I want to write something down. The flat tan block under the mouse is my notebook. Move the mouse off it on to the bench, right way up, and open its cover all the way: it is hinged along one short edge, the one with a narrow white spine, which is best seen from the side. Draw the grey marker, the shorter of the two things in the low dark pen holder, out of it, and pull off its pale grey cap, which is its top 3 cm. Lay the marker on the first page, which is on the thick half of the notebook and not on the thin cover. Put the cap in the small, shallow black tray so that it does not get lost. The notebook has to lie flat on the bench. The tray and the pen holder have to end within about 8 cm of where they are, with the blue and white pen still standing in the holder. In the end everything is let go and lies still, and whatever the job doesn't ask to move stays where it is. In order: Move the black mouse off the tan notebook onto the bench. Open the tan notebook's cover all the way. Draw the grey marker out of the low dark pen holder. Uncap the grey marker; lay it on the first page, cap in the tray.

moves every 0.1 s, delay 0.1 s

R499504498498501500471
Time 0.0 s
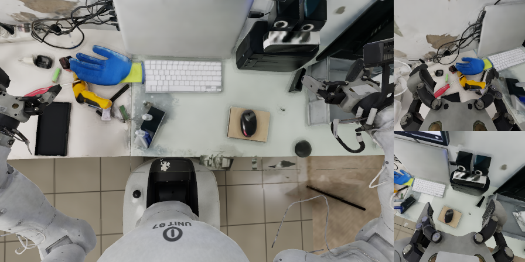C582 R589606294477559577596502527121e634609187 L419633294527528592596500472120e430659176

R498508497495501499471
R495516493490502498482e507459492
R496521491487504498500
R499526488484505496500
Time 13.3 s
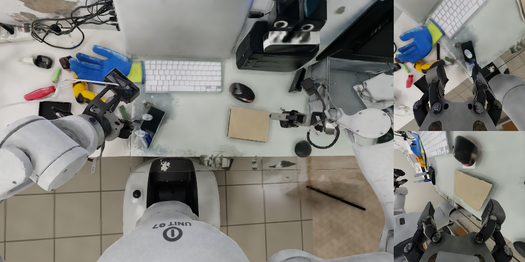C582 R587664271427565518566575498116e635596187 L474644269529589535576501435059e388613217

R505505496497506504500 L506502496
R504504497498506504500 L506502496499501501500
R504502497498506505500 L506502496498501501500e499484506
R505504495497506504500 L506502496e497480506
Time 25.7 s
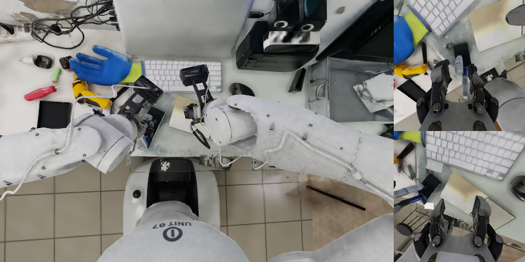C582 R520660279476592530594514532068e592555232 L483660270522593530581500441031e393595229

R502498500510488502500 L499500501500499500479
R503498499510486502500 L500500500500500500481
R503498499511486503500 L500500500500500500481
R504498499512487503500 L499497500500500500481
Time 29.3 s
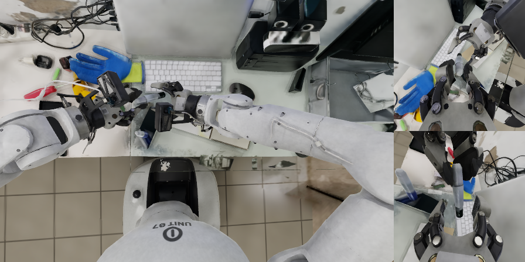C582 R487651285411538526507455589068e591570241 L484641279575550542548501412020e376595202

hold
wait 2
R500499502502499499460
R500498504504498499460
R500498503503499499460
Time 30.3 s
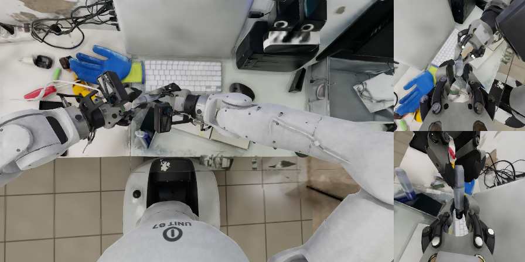C582 R486651285411538525505452588020e590570241 L484641279576550542548501413020e376595202

R506505504500500500481 L496495497
R509508507 L494493497
R512512509 L492491497
R512511509 L492490496
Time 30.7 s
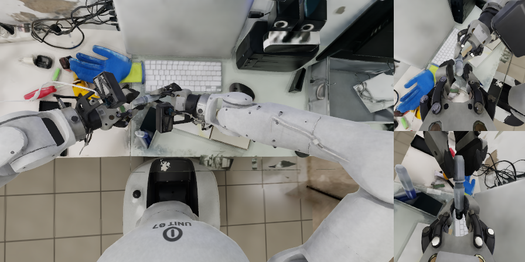C582 R487653286410537524504452588020e590571241 L482640278575550542548501413020e375594200

R509509506 L493490496
R510507502499502498490 L492493497499499500490
R511505499498502497490 L491497498498498501490
R516502495496503495490 L482500496497495503490
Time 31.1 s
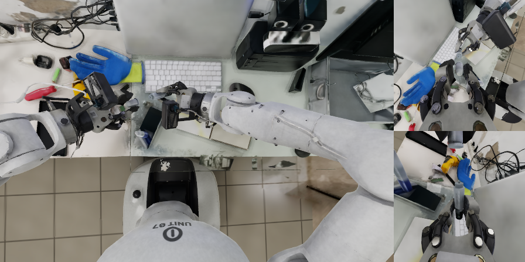C582 R491656287412539526504452588020e591572241 L478638277575552542549499413020e373592196

R524503495494505492490 L475500494495493504490
R528502492494505491490e518486485 L470503494494491504490
R529503492494505490490e519488484 L469505495494490505490
R529504490493506491490 L470511495493490506490
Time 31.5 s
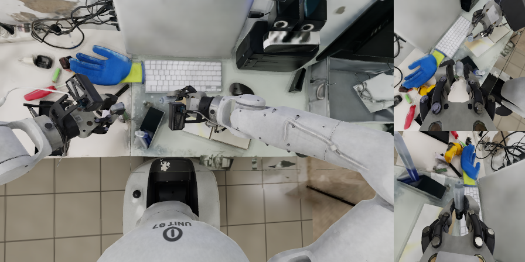C582 R500658284419552527504460591020e596567237 L467640274567560545559496419020e372589189

R529504490493506491490 L472513496493490505490
R529506489493505490490 L472515496492489505490
R529505490493505490490 L471517495492489506490
R529505490493506490490 L472517495492490505490
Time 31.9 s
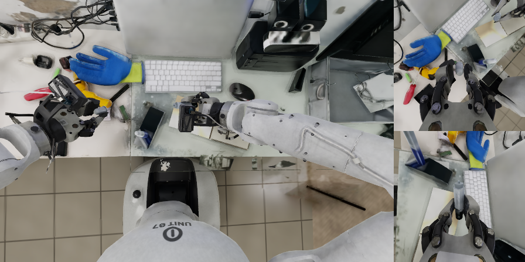C582 R514661279431568526506470595020e601561231 L453647272552571547572492432020e371587182

R529506490493506490490e511493486 L472518495492490505490
R529506489493505490490e512495487 L470518496492489506490
R528505490493506491490 L470518496492489506490
R528505490493506491490 L471518496492489505490
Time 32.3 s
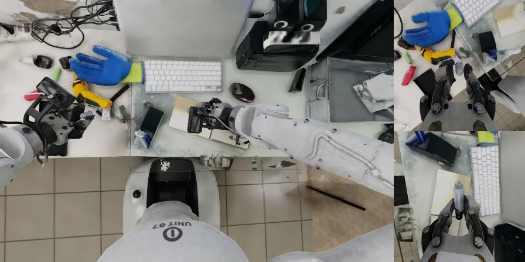C582 R524664275442578523510478597020e604558226 L443653270540579545581491442020e371586179

R529506489493506490490 L471518495492489505490
R529506490493506490490 L470518495492489506490
R528506489493505490490 L470518496492489506490
R529506489493505490490e504497493 L471517496492490505490
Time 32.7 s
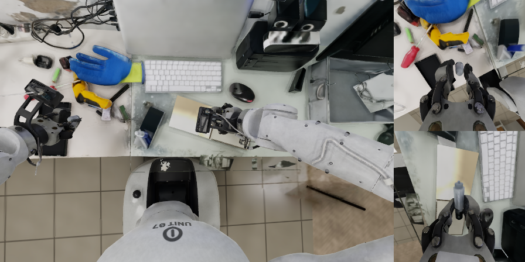C582 R536667271456588518516487598020e604554223 L430661268526587541590493457020e371586178

R529507489493505490490e505499494 L472518496492490505490
R528507489493506491490 L472518496492489505490
R528507489493505490490 L472518496492489506490
R528509490494504491490 L472519496493491505490
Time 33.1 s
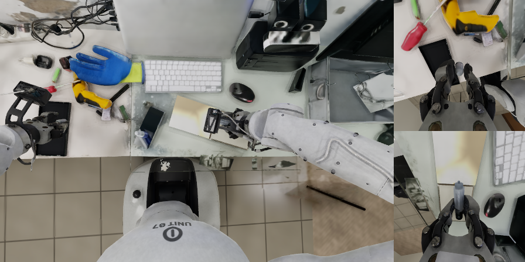C582 R548670266471595511521495598020e605553221 L418668266514593533596496473020e371586179

R526511492495504493490 L473519497494493504490
R516507495497503496490e505504499 L483512498497496502490
R512509496499502497490e506507500 L488511499499498501490
R511511495499501498490 L486513499499498501490
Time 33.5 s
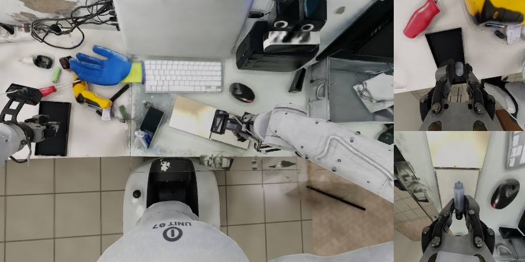C582 R557674264480598507525498597020e605553221 L409675264507596527598499481020e371587181

R512512493498501498490 L485514498
R508508496 L492508499
R505508498 L494508499
R504508499 L495509501
